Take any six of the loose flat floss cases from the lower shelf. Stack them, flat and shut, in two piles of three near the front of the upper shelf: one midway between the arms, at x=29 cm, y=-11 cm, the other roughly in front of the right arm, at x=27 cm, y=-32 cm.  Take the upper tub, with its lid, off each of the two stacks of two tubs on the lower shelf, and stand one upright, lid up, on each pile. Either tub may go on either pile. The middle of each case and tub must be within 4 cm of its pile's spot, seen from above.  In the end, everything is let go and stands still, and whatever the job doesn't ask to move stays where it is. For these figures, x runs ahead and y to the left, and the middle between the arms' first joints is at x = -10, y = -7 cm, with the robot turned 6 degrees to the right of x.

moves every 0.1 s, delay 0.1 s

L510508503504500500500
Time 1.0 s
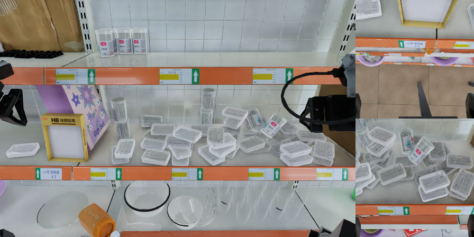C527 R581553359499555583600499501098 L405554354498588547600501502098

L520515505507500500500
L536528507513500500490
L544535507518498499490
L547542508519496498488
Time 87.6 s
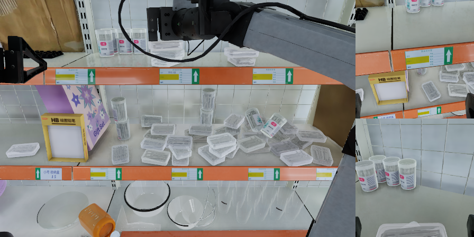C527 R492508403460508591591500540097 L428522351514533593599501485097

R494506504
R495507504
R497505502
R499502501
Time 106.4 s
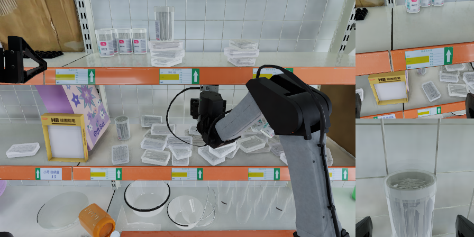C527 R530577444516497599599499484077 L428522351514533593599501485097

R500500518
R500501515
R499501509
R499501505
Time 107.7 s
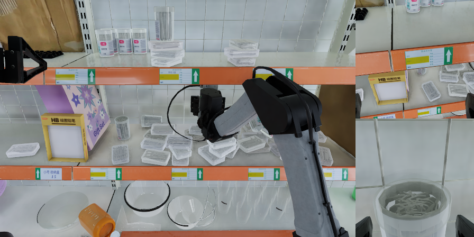C527 R530577450515497599599499485077 L428522351514533593599501485097

R500500500500500500462
R500500500500500500482
R499500500500500500490
R500500500500500500489
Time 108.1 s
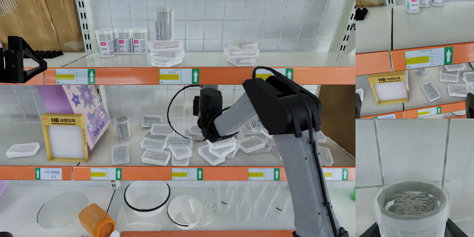C527 R530577450515497599599499485050 L428522351514533593599501485097

R500500500500500500490
R500497499
R499495498
R499491497
R499488495
R500488495
R500489495
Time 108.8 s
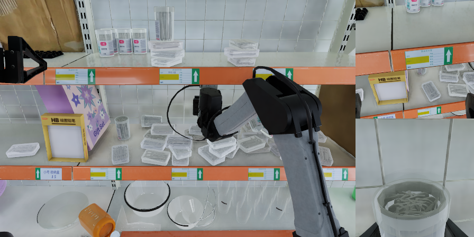C527 R530577451515498599599498485050 L428522351514533593599501485097

R500489495
R500489495
R500489495
R500489495
R500489495
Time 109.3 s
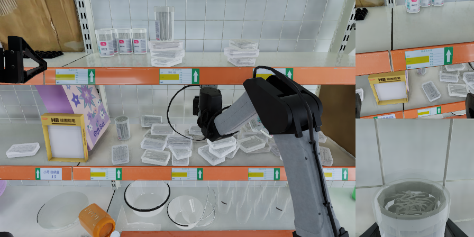C527 R530577451515499599599498485050 L428522351514533593599501485097

R500489495
R500491496
R500495497
R500501498
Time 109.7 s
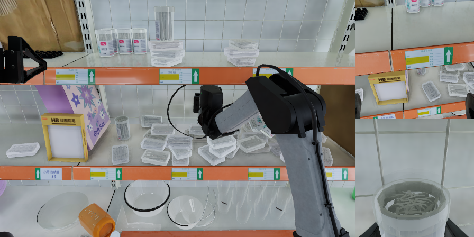C527 R530574450515497599599499485050 L428522351514533593599501485097

R500503499
hold
hold
hold
